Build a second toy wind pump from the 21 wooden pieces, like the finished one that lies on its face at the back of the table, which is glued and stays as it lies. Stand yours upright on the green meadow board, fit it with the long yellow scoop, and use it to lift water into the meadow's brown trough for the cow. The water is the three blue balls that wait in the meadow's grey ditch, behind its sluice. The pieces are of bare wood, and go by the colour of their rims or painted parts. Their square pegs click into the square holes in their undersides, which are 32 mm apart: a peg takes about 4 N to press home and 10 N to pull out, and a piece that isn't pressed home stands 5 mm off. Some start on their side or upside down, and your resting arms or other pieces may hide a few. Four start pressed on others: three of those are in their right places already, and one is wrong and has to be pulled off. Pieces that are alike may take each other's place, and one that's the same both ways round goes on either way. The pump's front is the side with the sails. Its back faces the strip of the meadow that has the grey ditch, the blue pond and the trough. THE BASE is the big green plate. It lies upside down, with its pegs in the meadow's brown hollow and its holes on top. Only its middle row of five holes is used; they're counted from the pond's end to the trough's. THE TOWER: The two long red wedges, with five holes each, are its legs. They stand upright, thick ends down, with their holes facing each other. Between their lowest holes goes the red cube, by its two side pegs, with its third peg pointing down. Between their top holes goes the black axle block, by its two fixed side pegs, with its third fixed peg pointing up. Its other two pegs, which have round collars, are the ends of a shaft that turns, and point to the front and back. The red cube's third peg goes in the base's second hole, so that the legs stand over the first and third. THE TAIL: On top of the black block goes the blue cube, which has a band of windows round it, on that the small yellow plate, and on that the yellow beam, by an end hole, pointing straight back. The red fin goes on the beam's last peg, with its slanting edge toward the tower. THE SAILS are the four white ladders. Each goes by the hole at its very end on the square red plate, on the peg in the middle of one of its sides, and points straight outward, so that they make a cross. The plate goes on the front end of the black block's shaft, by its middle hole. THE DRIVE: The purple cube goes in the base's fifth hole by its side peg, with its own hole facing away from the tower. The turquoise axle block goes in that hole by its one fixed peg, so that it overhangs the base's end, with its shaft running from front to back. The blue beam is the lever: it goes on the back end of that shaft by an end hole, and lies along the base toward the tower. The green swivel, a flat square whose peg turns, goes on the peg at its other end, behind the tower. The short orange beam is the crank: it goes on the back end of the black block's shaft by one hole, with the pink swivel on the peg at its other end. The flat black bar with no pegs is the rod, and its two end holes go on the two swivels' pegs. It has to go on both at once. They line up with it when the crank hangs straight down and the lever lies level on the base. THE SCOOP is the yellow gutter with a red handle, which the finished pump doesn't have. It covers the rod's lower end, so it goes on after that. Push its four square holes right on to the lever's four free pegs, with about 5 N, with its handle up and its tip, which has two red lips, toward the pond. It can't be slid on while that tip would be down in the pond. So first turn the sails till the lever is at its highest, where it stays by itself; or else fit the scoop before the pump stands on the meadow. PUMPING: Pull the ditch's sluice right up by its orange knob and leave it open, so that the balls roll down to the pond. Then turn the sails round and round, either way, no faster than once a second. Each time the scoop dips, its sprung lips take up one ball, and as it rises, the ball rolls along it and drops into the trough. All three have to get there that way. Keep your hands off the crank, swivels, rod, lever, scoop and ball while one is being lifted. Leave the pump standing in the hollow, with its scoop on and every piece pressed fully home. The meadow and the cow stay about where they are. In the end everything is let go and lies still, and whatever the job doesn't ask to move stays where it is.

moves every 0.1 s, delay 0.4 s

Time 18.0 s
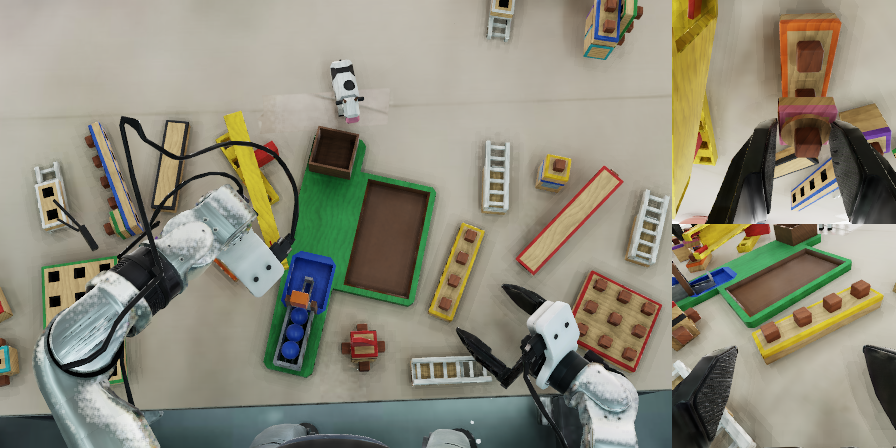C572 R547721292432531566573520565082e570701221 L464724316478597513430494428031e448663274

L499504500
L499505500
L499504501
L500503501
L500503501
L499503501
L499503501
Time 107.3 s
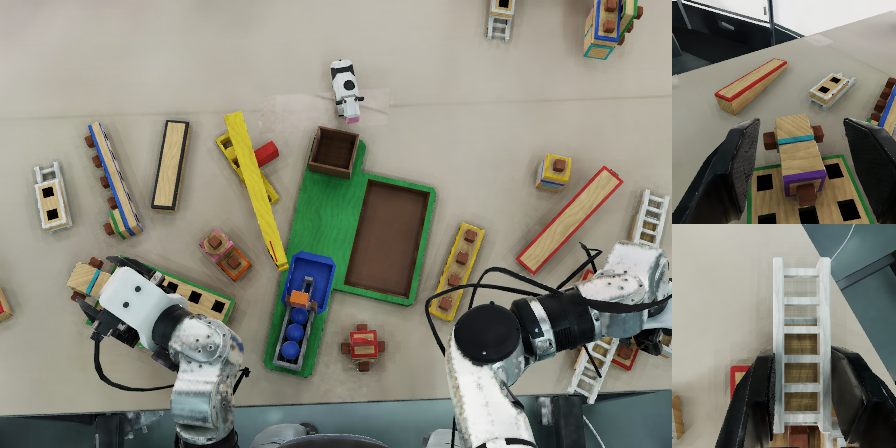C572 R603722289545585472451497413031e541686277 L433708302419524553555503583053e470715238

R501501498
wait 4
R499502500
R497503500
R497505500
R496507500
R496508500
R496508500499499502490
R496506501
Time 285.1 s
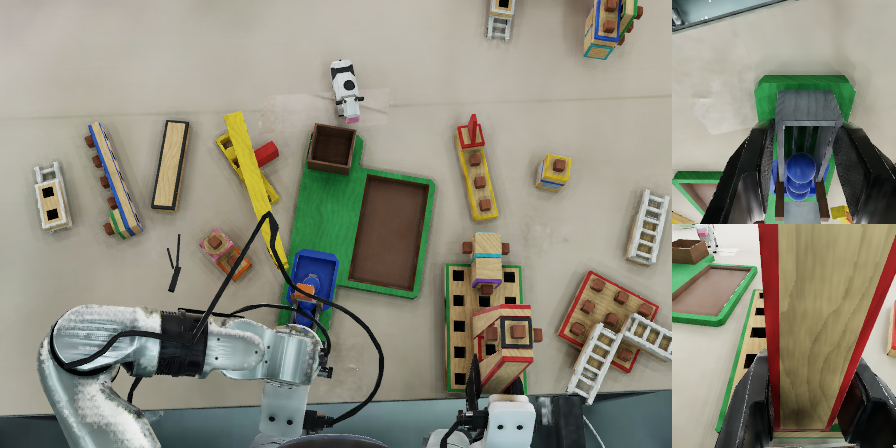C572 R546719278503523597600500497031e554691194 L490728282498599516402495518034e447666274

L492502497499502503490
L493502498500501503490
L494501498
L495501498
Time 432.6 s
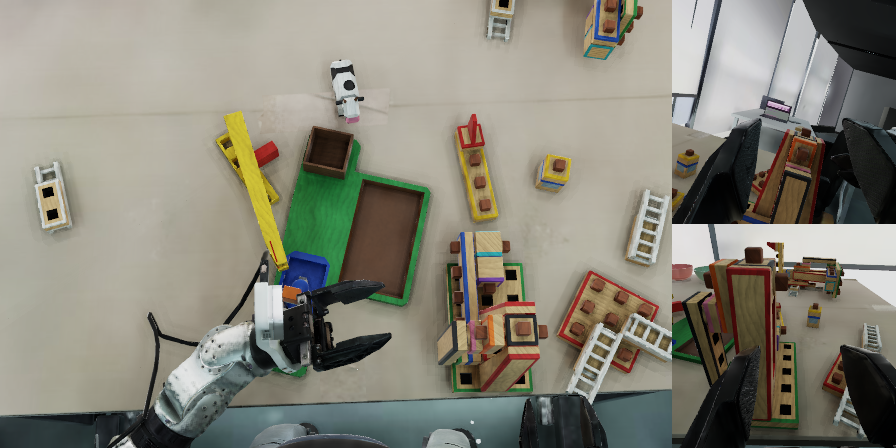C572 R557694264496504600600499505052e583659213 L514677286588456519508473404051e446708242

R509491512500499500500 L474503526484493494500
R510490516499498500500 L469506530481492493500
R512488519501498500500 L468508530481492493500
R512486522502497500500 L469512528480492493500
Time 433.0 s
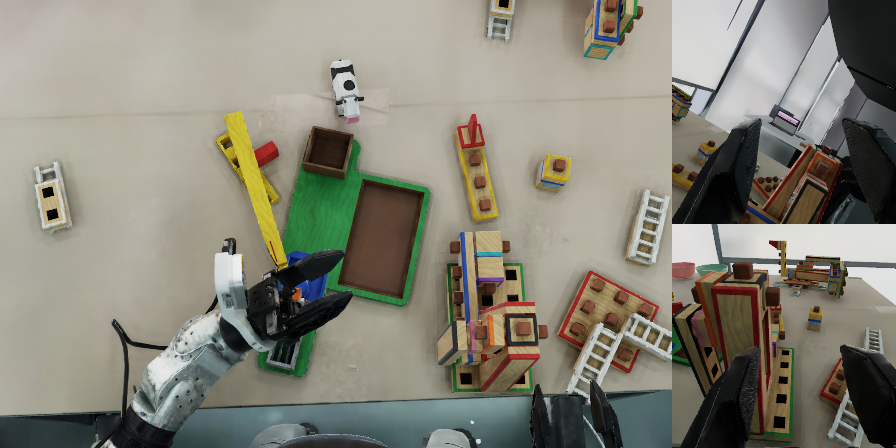C572 R559692267493507600600499507052e584655219 L506677294583455533511456411051e444706240

R512485525504496499500 L470515525480492493500
R512486527504496499500 L473521522480492493500
R513487526504497499500 L474525520481492493500e507507492
R514491523502498499500 L475530516481492493500e511510490
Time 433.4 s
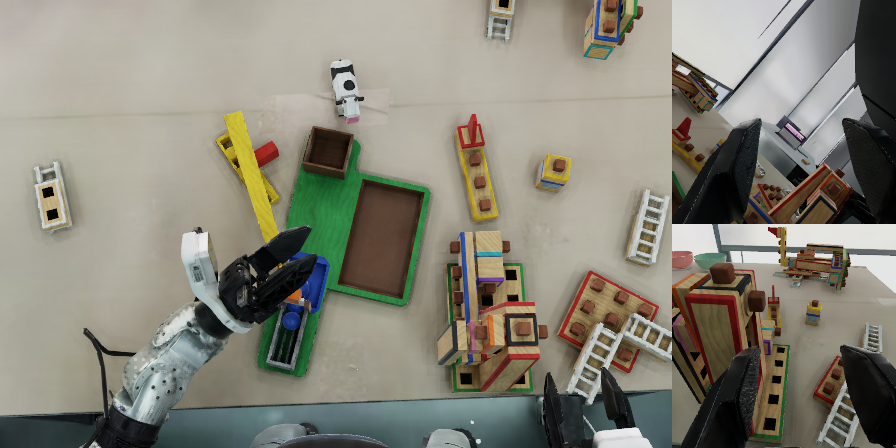C572 R563691270490514598600501510052e584650228 L496679304575458551514435425051e442705239

R513493521502498499500 L476533514481492493500
R512496518501498498500 L478537511481492494500
R512498516501498498500 L481538509482492494500
R510498512 L487527506487494496500e512508493
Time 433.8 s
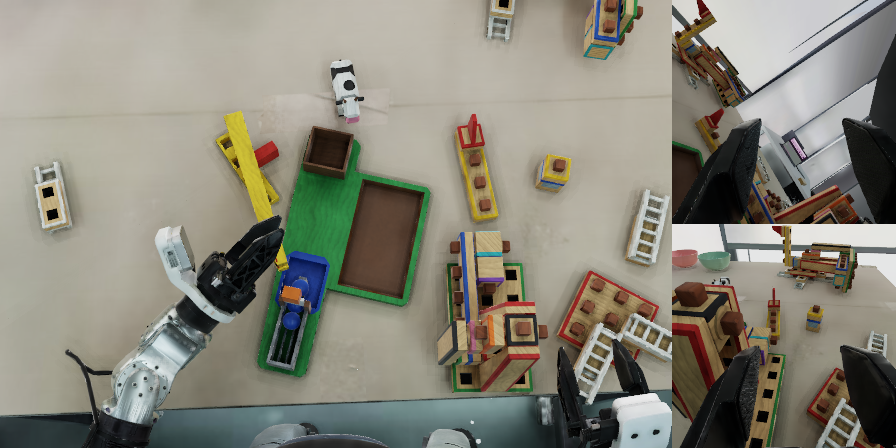C572 R566689277485516598599502515052e583647229 L487687311566465567512417445051e442706237

R510499511500500498500e500499495 L487527506488495496500e515509495
R509500510499499498500e500499494 L486531505487495496500
R510502507 L487530505488495498500
R510504504 L490526504489496498500
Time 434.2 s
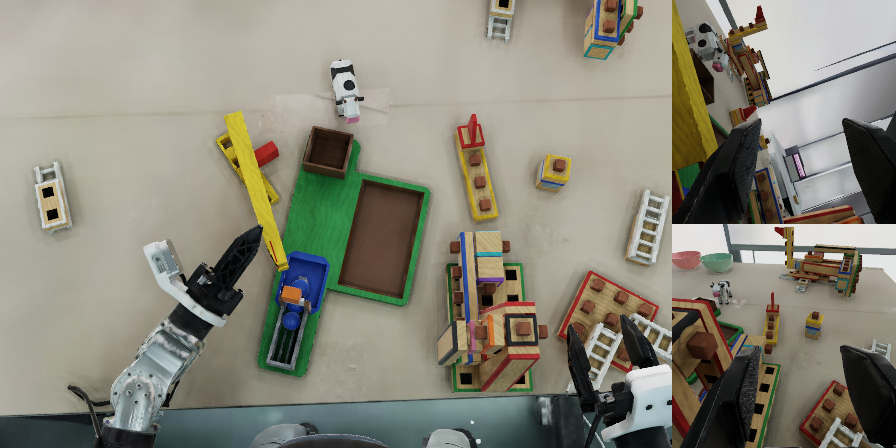C572 R569689283482516597598502518052e583646230 L481699314557477579508406466051e445708234

R508500506500500499500 L491522504490496498500
R506499507 L491520504491496497500e514506501
R506498507501499499500 L493517504493497497500e516507502
R505497505 L495512502496499500500
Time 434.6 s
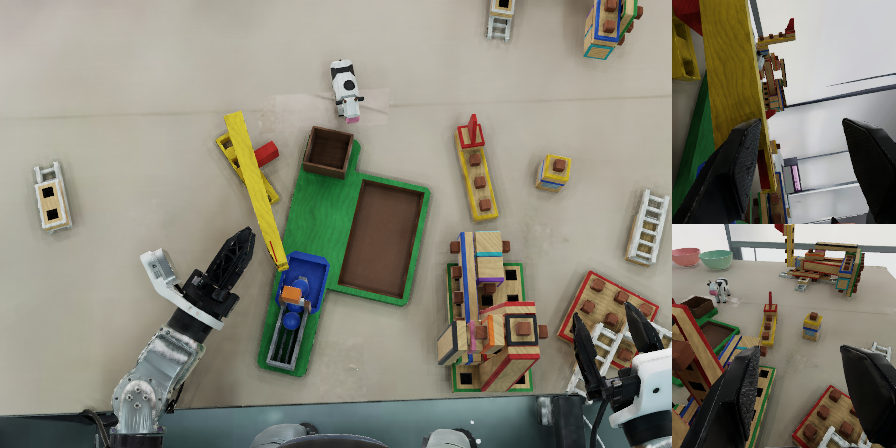C572 R571690286480518596598502520052e583646229 L478709316551485585504402480051e450711232

R505496505 L496509504497499502500
R505496506 L499507505497499501500
R505496506 L500508507497499500500
R505496506501500498500 L500508506497499500500e512503508
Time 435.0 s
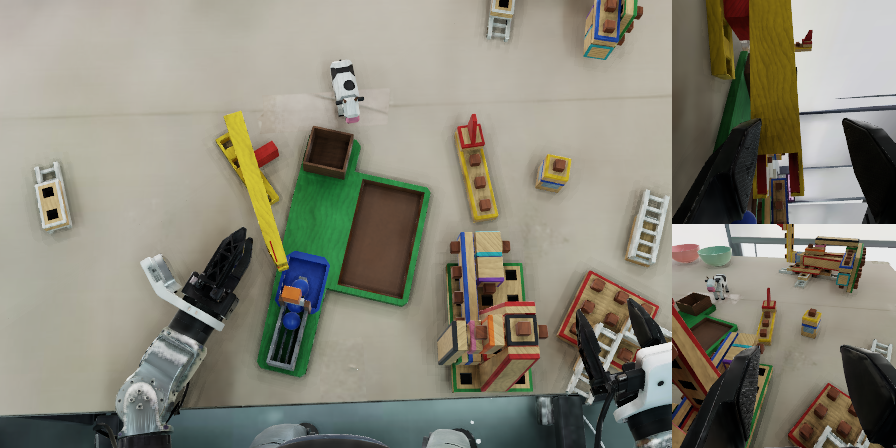C572 R572691287479519596598503521052e583647230 L475715317547491588500400490051e453713232

R504496506 L500508506497499500500e513504508
R505496505 L500509505496500501500
R505495504 L499510503496500502500
R504495504 L500509501497500502500
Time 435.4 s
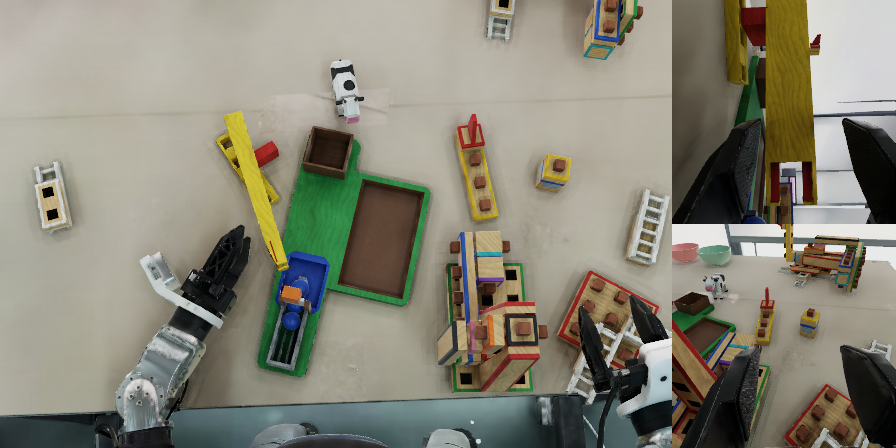C572 R573691288479520596598503521052e583647230 L475717318546493589499400493051e454713234

R503495503 L500509500497500502500
R503495503 L501509499497500501500
R502495503 L501509499497500501500
R502496502 L501508499497500501500
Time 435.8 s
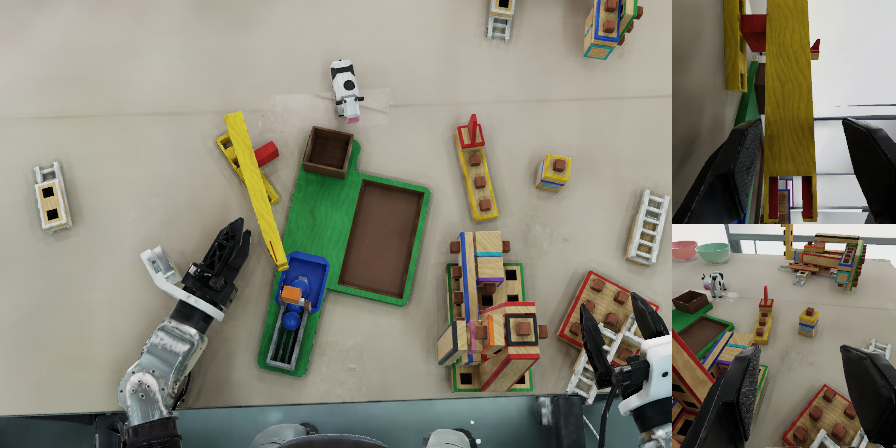C572 R573692289479520596598503521052e583647230 L475717320545493589498400494051e457714236

R502497501 L501509499497500501500
R501498501 L501509499497500501500
L501509499497500501500
L501509499497500501500
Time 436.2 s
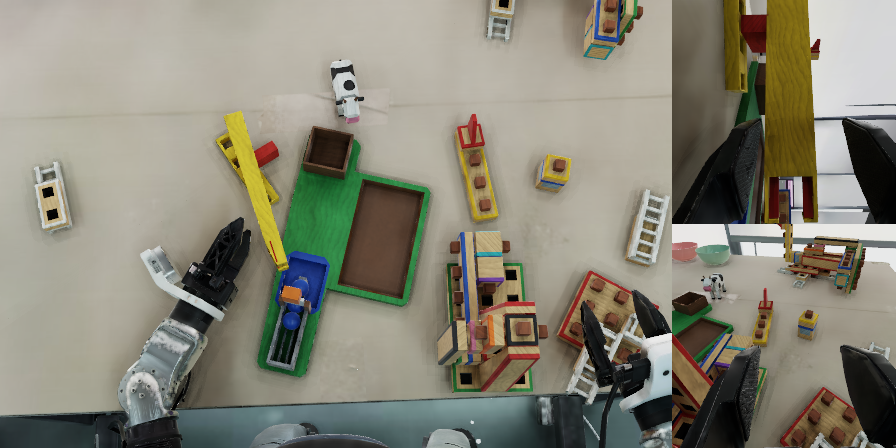C572 R573691289478519596598502522052e583647230 L475717320545493589498400493051e457714236

L501509499497500501500
L501509499497500501500
L505509508497500501500
L508509515497500501500
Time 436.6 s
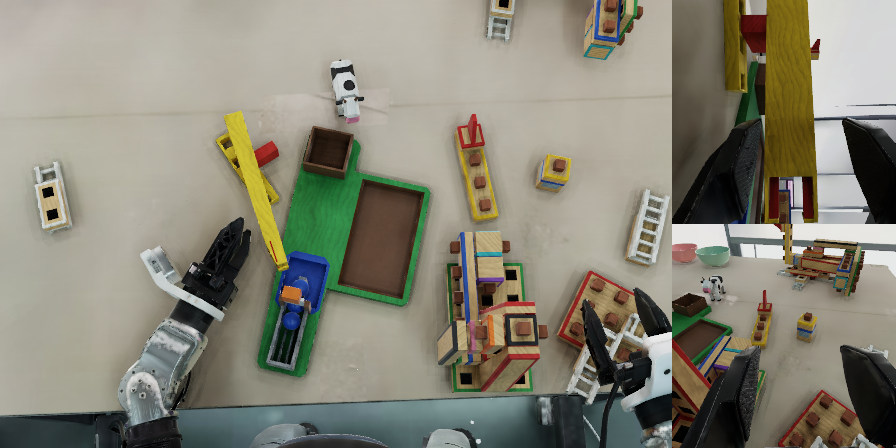C572 R574691290479519596598501522052e583647230 L475717320545493589498400493051e457714236

L510510517497500501500
L509510512497500501500
L508510509497500501500
L508510508497501502500
L508510507497501502500
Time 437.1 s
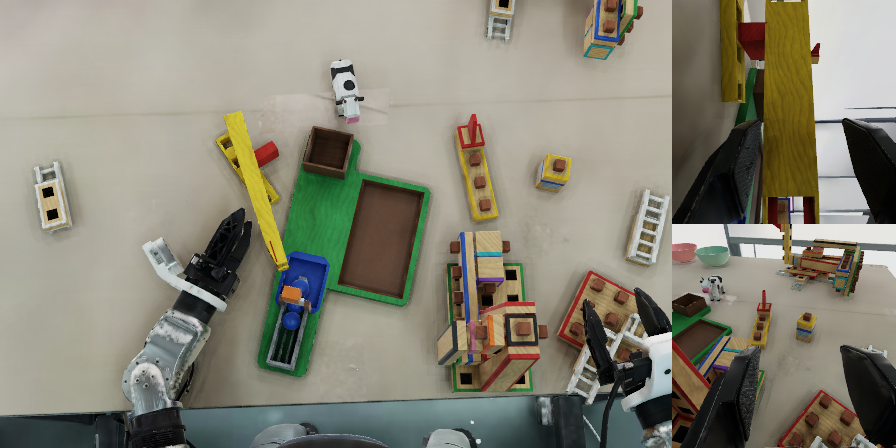C572 R574690290479519596598501521052e583647230 L475716324544493590498400493051e458713239

L508510506496501502500
L508510506496501501500
L508509506497501501500
L508509505497501501500
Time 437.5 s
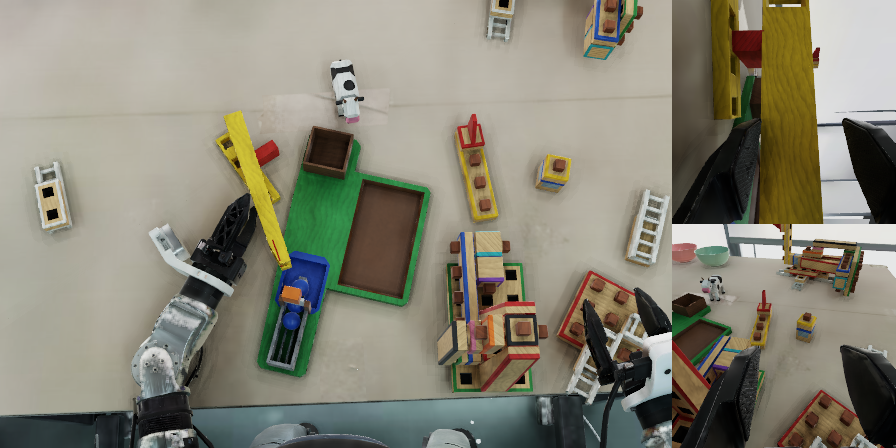C572 R574690290479519596598501521052e583647230 L477716328543492590498400493051e459713243

L507510502497501501500
L506510500497502501500
L505510499497502502500
L505510498496502502500
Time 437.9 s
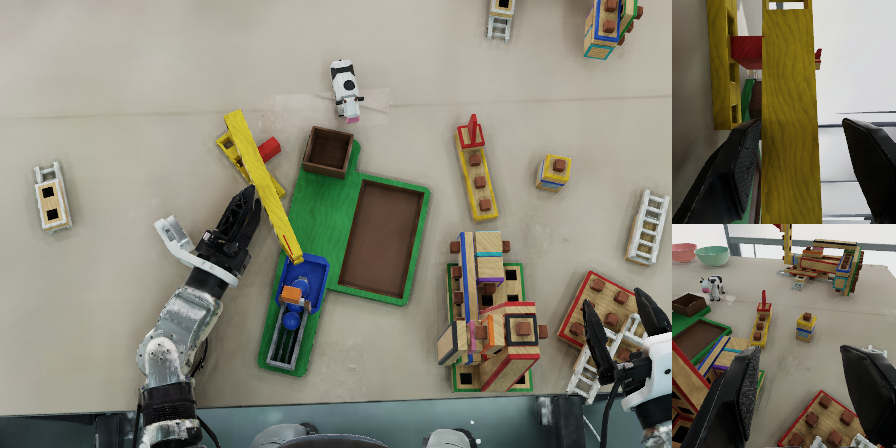C572 R574690290479519596598501521052e583647230 L478717331542493590498400493051e460712246

L505510498496502502500
L505509498497501501500
L505509498497501501500
L504509498497501501500
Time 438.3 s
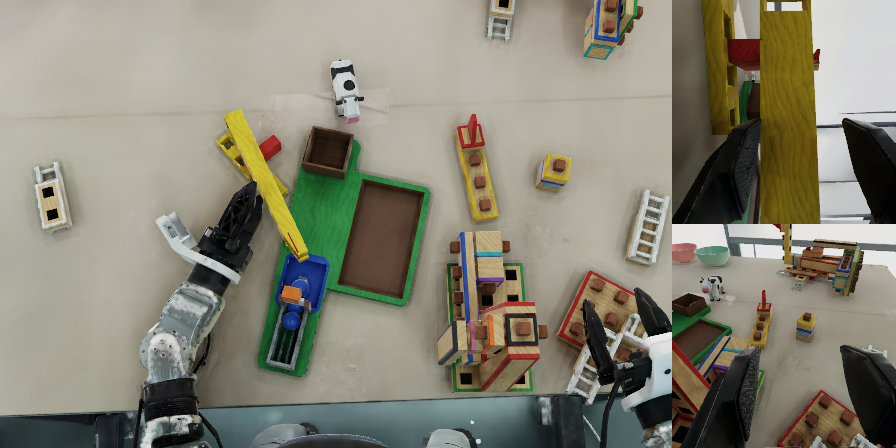C572 R574690290479519596598501521052e583647230 L478716332542492590498400492051e460712247

L505510497496502502500
L505510497496502502500
L505509497497502501460
L504509497497502501460
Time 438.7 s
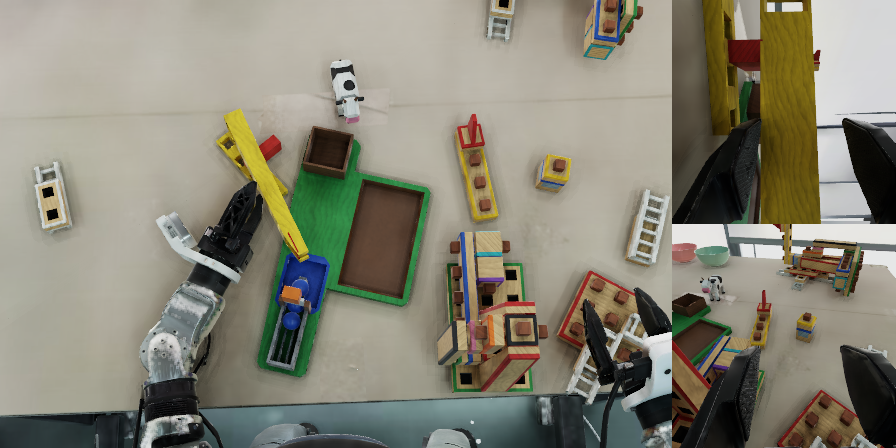C572 R574690290479519596598501521052e583647230 L478716332542492590498400492051e460712247

L504510497497502501464
L504510498497502501483
L504512498495501502500
L504514497495501502500
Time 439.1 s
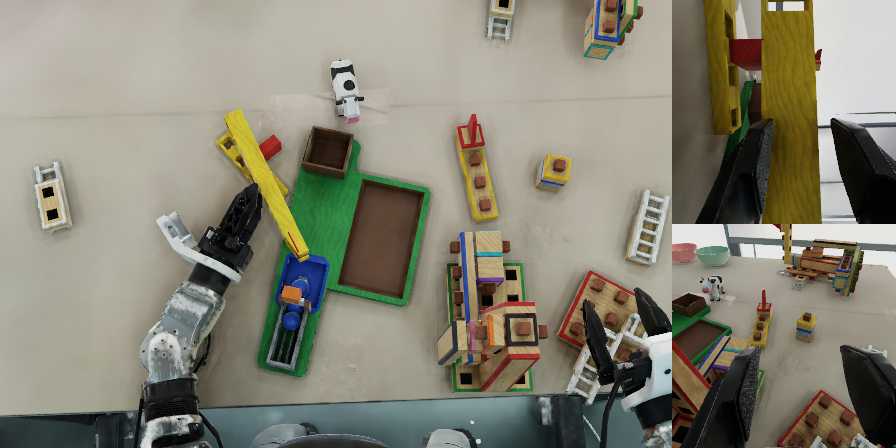C572 R574690290479519596598501521052e583647230 L478717332542493590498400493027e460712247

L504514497495501502500
L504514497495501502500
L502499497495501503500
L501485496496501505500
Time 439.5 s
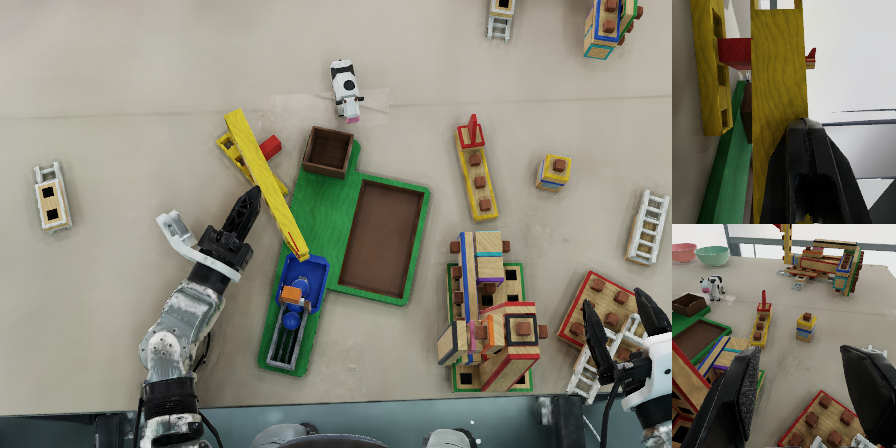C572 R574690290479519596598501521052e583647230 L478715332543490590497400491000e460712247

L494478494501500510500
L488472495507499514500
L484481495509498519500
L483488495509498521500
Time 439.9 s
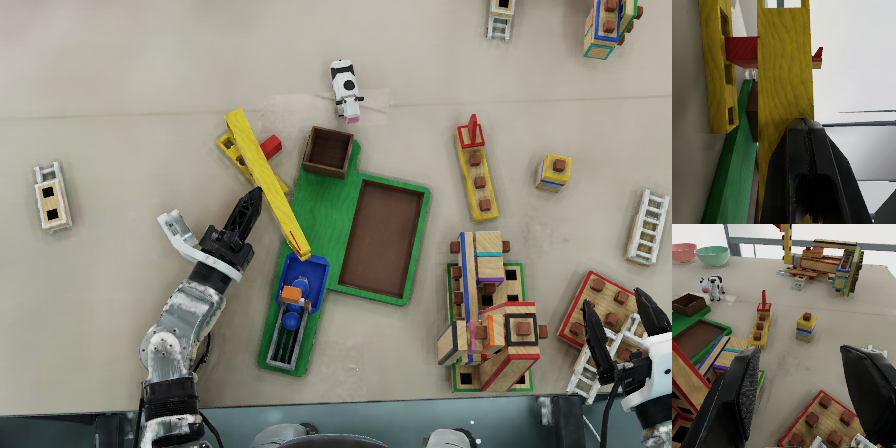C572 R574690290479519596598501521052e583647230 L479716332543494590500400493000e460712247

L483492495509498522500
L484493494508498522500
L485494494508499523500
L484493494508499523500
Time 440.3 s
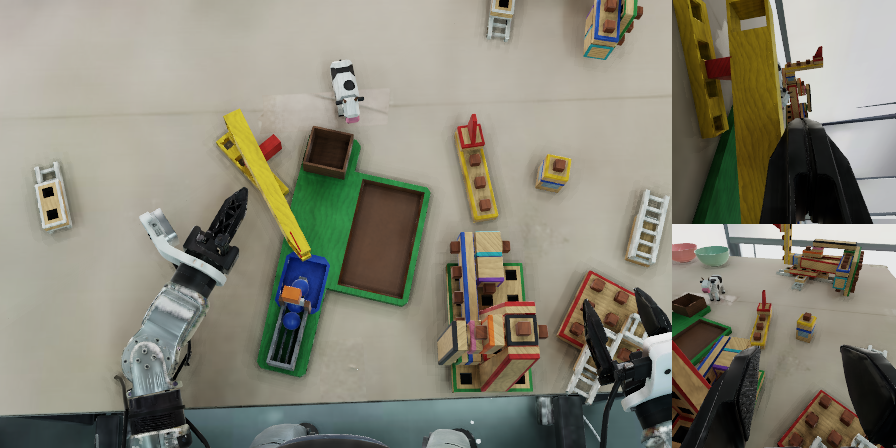C572 R574690290479519596598501521052e583647230 L475710330543498590514401492000e457712244

L484493494508499523500
L485493494508499522500e490497493
L486494494508500522500e490496494
L485494493507500523500
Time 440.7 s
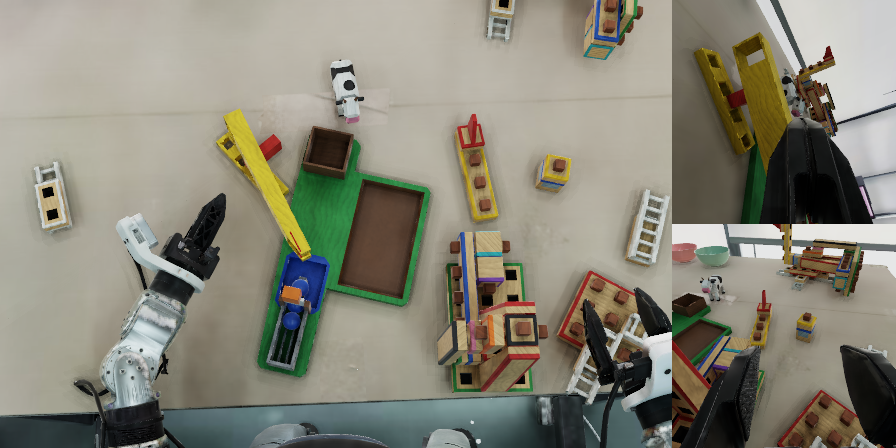C572 R574690290479519596598501521052e583647230 L468708327541502591542411483000e452711240

L484494493506500524500
L485493493507500523500
L485492493507499523500
L485492492506500523500
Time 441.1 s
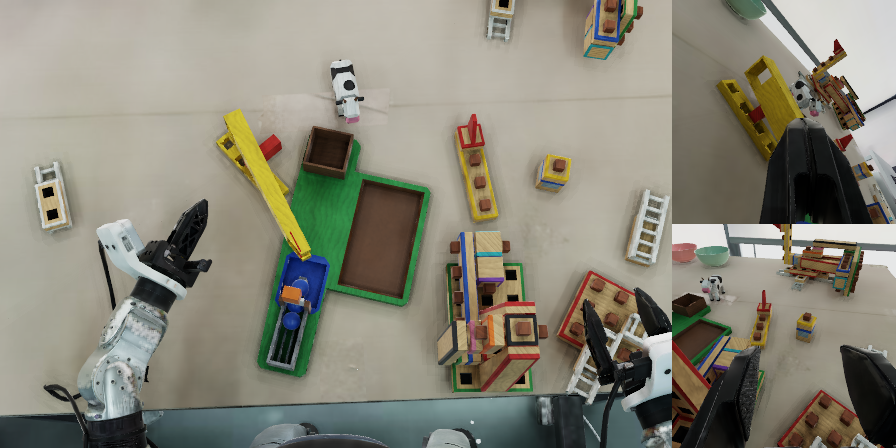C572 R574690290479519596598501521052e583647230 L464707324540505591563426476000e447709238

L482487487506501524500
L479483481506501524500
L477479476505500522500
L477476474505499519500
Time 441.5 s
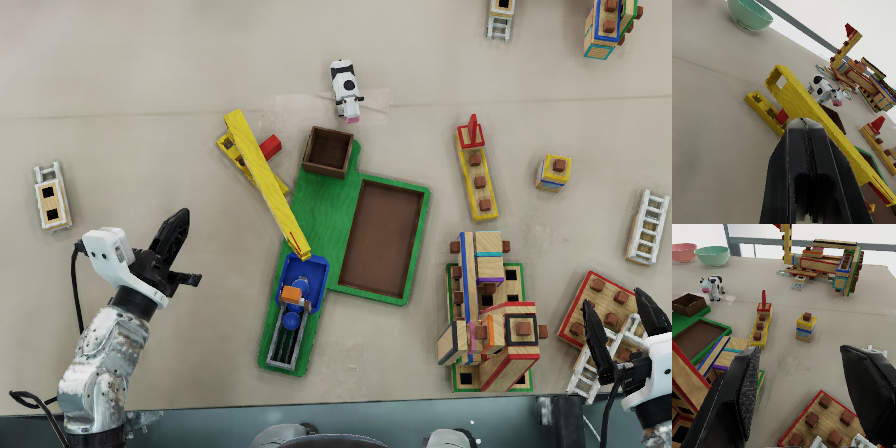C572 R574690290479519596598501521052e583647230 L459706321539510592580447472000e442706234

L480478477504499516500
L482481480503499514500
L484484482501499512500
L486487484501498510500
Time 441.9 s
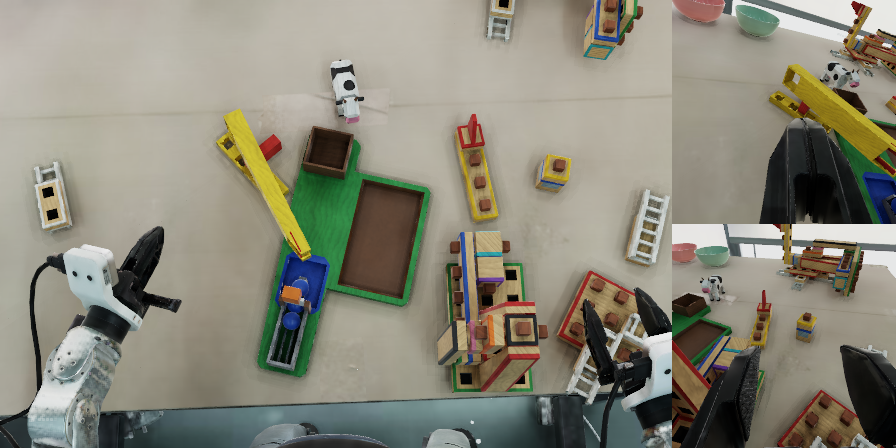C572 R574690290479519596598501521052e583647230 L452702313537518591591471469000e436701227

L488488487501498509500
L491491493501498506500
L492493495501499505500
L492495495500499505500
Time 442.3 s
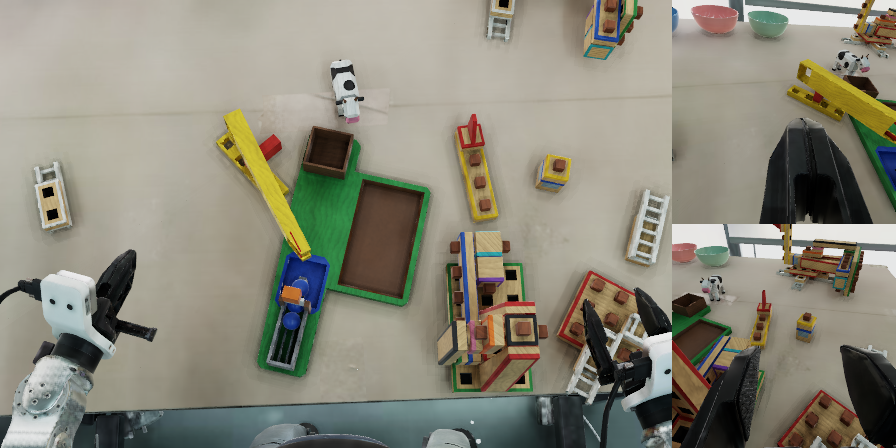C572 R574690290479519596598501521052e583647230 L447698305533523592594486469000e433696220

L491495493500498506500
L491495493500498506500
L492495493500498505500
L492495494500498505500
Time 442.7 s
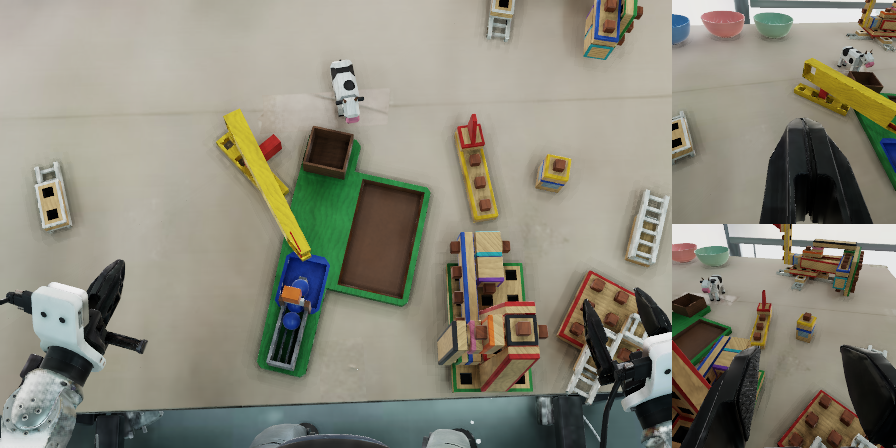C572 R574690290479519596598501521052e583647230 L445696302531524592595492470000e433694216

L493496496500498504500
L494497498500499503500
L495498500
L495499500
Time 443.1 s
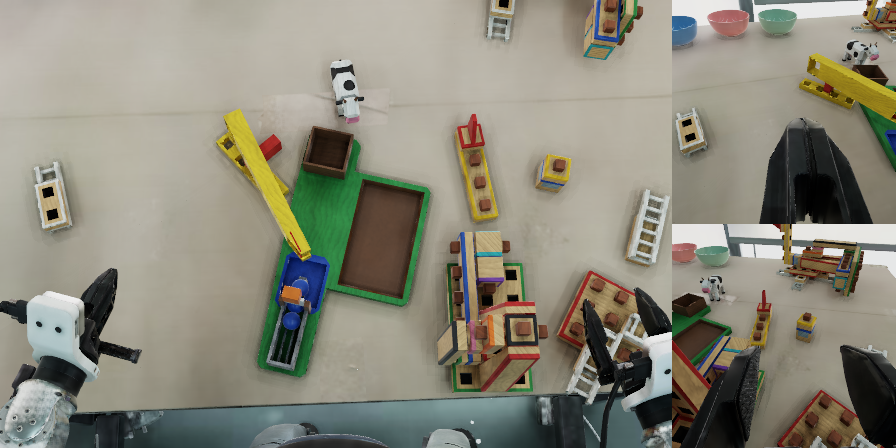C572 R574690290479519596598501521052e583647230 L444695300529526592596496471000e432692214

L495499500
L495499500
L495499500
L497500500
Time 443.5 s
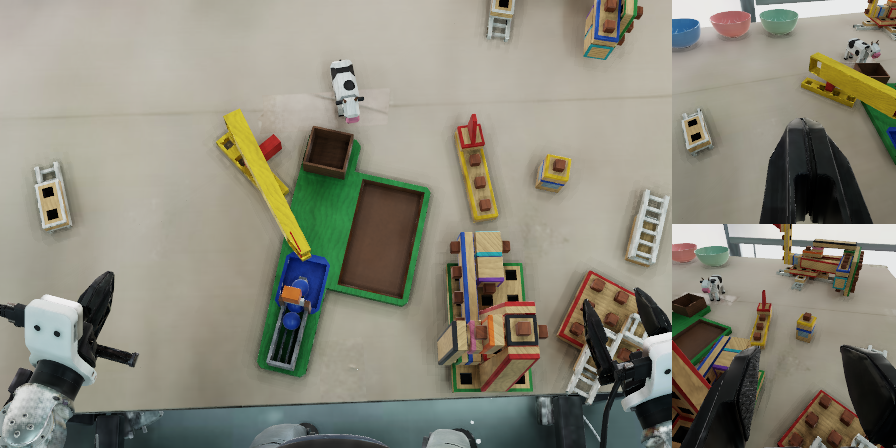C572 R574690290479519596598501521052e583647230 L443694299528527592596498471000e432691213

hold
hold
hold
L499500500500500500540
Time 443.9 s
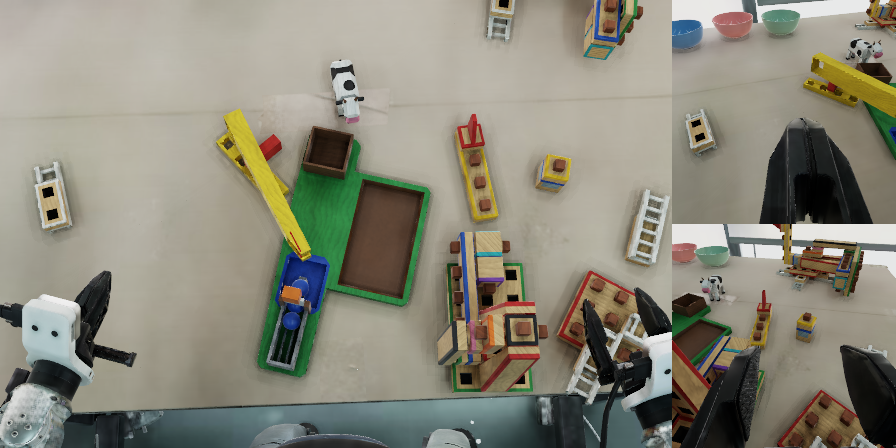C572 R574690290479519596598501521052e583647230 L443694299528527592596499472000e432691213

L499500500500500500540
L500500500500500500540
L500500500500500500520
L500500500500500500507
hold
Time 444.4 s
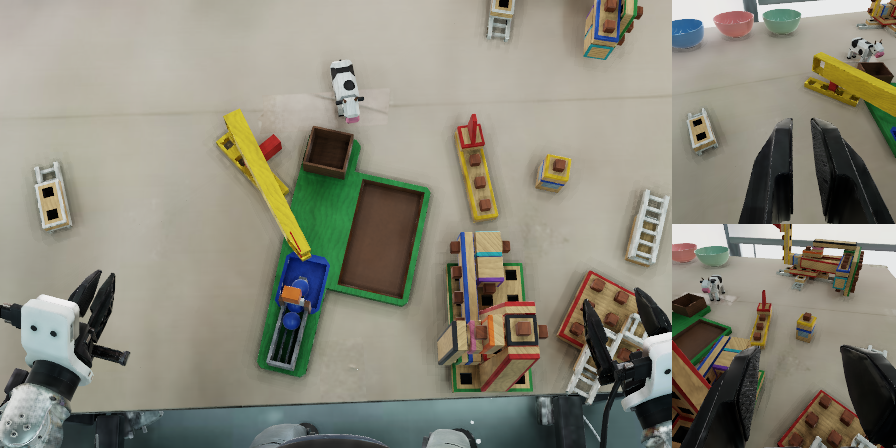C572 R574690290479519596598501521052e583647230 L442694299527527592596499472022e432691213

hold
hold
L504485500
L508470501
